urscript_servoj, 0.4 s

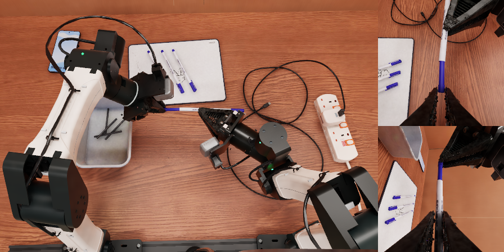R joints 25 91 20 67 -29 -89, 316 -19 174, 60 80 -5, 7 1 100, 8. L joints -9 103 87 -69 40 78, 330 84 183, -3 -65 -76, -100 0 5, 7. Camera 7 24 905, 35 -1 -93, -3 -100 0
servoj([0.4334, 1.5851, 0.3523, 1.1609, -0.5140, -1.5519]) # right
rq_move(234) # right
servoj([-0.1645, 1.8008, 1.5206, -1.1993, 0.6995, 1.3607]) # left
rq_move(237) # left

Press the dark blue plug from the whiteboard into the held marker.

servoj([0.4351, 1.5843, 0.3509, 1.1616, -0.5214, -1.5512]) # right
rq_move(250) # right
servoj([-0.1873, 1.8408, 1.5580, -1.2141, 0.7280, 1.4495]) # left
rq_move(252) # left
